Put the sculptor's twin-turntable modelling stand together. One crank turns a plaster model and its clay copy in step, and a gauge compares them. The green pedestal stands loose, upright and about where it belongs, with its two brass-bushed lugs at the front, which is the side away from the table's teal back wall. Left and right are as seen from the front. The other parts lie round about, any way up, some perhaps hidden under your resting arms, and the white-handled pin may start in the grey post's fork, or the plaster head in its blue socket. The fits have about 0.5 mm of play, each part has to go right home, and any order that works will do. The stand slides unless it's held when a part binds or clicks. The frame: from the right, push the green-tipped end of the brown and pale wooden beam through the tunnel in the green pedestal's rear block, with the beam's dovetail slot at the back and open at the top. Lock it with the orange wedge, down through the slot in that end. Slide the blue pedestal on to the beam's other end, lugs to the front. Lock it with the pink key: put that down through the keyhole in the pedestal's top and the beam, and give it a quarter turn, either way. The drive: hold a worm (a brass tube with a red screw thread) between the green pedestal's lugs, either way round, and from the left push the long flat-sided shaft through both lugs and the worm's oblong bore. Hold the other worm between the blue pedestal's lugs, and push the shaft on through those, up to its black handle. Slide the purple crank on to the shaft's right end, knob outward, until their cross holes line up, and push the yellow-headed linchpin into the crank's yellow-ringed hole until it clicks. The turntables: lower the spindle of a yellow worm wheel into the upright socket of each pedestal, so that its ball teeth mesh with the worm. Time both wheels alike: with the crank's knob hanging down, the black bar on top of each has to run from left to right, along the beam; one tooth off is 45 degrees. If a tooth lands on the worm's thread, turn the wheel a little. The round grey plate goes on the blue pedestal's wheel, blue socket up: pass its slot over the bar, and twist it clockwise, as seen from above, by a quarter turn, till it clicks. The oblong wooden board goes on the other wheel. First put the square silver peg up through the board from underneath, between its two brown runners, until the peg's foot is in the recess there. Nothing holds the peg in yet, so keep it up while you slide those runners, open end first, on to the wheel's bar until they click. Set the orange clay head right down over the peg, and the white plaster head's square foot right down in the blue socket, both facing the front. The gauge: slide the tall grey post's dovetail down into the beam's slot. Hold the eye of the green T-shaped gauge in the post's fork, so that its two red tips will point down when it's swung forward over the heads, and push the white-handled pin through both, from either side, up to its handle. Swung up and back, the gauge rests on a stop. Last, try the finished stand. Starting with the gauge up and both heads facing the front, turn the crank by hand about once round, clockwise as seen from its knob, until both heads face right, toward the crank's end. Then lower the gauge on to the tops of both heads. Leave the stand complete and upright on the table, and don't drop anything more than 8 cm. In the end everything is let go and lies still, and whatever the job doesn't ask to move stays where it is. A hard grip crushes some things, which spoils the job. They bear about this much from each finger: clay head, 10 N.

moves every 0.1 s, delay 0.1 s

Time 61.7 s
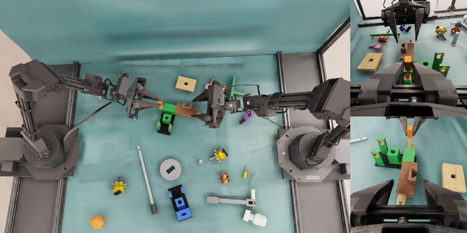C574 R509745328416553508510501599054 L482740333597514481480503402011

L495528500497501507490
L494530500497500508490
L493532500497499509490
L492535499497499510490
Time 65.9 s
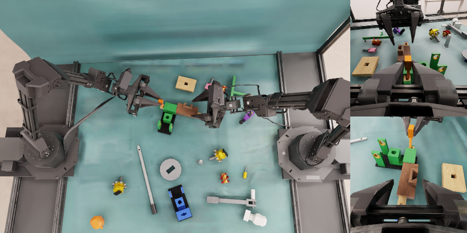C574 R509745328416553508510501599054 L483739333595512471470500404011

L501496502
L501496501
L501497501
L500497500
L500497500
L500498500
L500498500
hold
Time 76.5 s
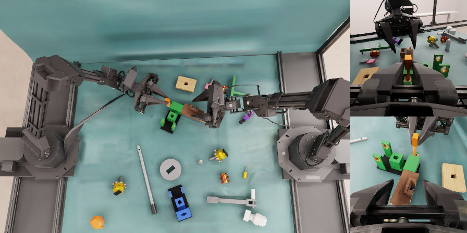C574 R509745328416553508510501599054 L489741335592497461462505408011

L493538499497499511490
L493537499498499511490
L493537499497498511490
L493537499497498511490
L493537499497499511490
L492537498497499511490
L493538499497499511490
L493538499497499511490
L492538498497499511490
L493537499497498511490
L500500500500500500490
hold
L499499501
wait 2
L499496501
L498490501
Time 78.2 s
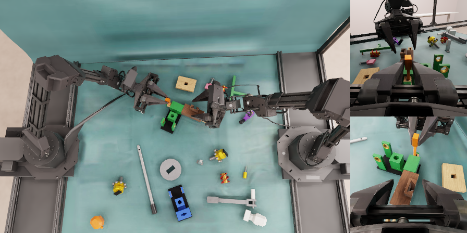C574 R509745328416553508510501599054 L489740335592497461461505408011

L499491502499502502490
L500491503497504502490
L501491504497506501490
L502491507498506500490
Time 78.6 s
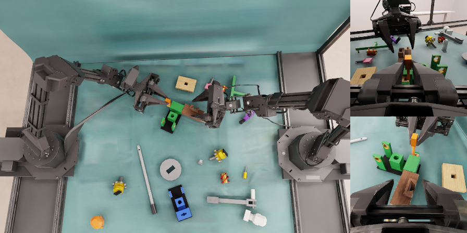C574 R509745328416553508510501599054 L489740334591499458458501409011

L501493507499503500490
L500494506
L500494506
L499495506
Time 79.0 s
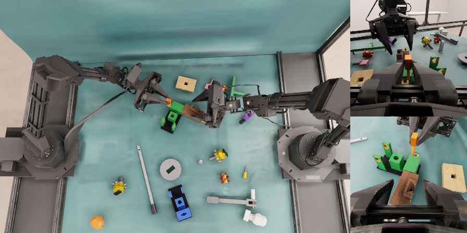C574 R509745328416553508510501599054 L490739334589499453453499411011

L500494506
L500494506
L499495506
L499496505
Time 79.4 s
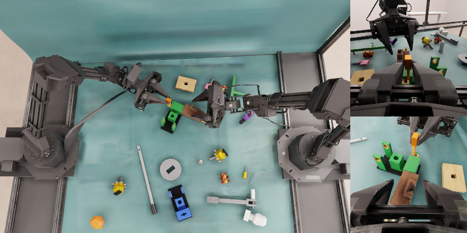C574 R509745328416553508510501599054 L490739335589499454454498411011

L500496503
L500496501
L500496500
L500497500
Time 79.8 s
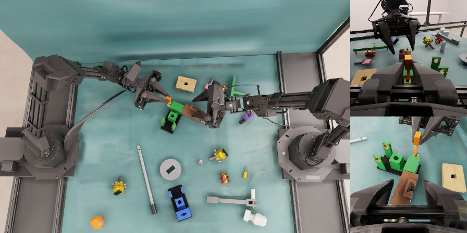C574 R509745328416553508510501599054 L490739336589499454454499411011

L500498500
hold
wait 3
L501500500500501499490
L501499500500501498490
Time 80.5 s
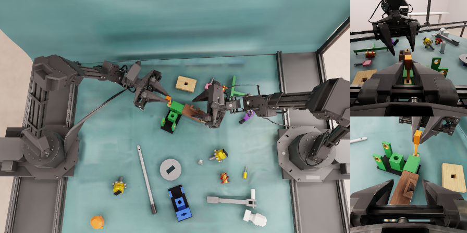C574 R509745328416553508510501599054 L490738336589499454454499411011

hold
L501502500
L501503500
L501504500
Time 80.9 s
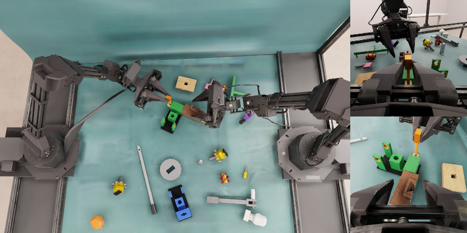C574 R509745328416553508510501599054 L490737336589497454454500411011

L500504500
L500503500
hold
hold
hold
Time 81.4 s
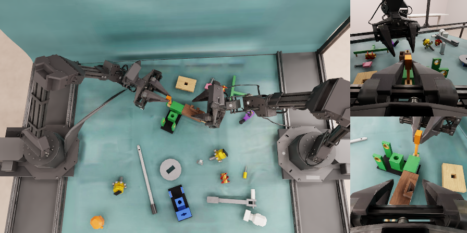C574 R509745328416553508510501599054 L490738336589497454454500411011

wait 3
L500501499
L501503499
L501503499
L501504499
L501504500
L500506500
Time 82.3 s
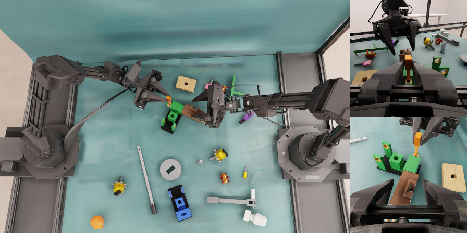C574 R509745328416553508510501599054 L490740336589497454454499411011

L500507500
L500507500
L500504500
hold
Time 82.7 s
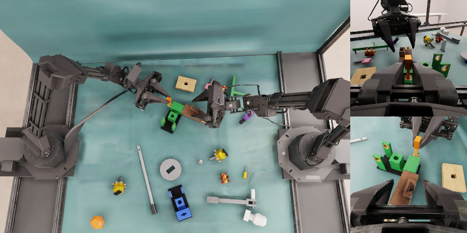C574 R509745328416553508510501599054 L490742336589497454454499411011

hold
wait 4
L501505500
L501511499
L501508499
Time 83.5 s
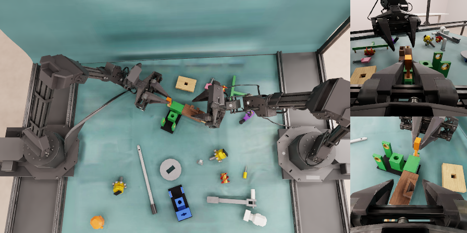C574 R509745328416553508510501599054 L490743336589497454454500411011

L501507500499500500490
L501507500
L502509499
L501506499
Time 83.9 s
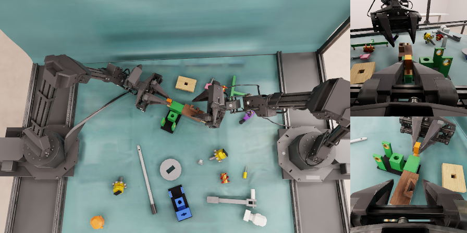C574 R509745328416553508510501599054 L490746336589497454454499411011

L501507498
L501507498
L501508498500501501490
L501508498
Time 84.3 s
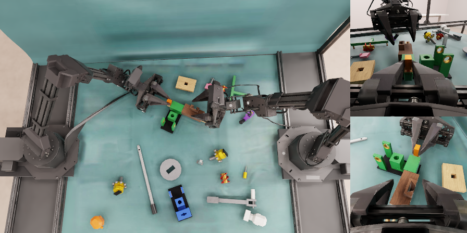C574 R509745328416553508510501599054 L490747336589496454454499411011

L501507497
L500507498
L500507498
L500507498
L500507498
L500507498
L500507498
L500507498
L500507498
L500507498
L500507498
L500507498
R498489501508500498500 L500507498
R497479502516501496500 L500507498
